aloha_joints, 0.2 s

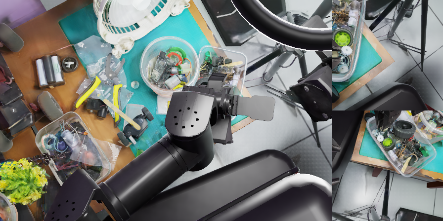R joints -32 -93 81 -128 -99 25 -18, 239 -311 160, 22 27 -94, 20 -95 -22, 33. L joints -37 3 -89 -81 -26 37 -55, 302 -171 71, 0 -33 -94, -78 59 -20, 7. Camera 168 58 1246, 16 -9 -98, -51 -86 0
[-0.644, 0.057, -1.553, -1.419, -0.447, 0.654, -0.968, 0.07, -0.555, -1.621, 1.414, -2.227, -1.730, 0.443, -0.319, 0.31]

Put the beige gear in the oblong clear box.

[-0.645, 0.045, -1.553, -1.399, -0.444, 0.651, -0.972, 0.21, -0.555, -1.621, 1.414, -2.227, -1.730, 0.443, -0.319, 0.32]
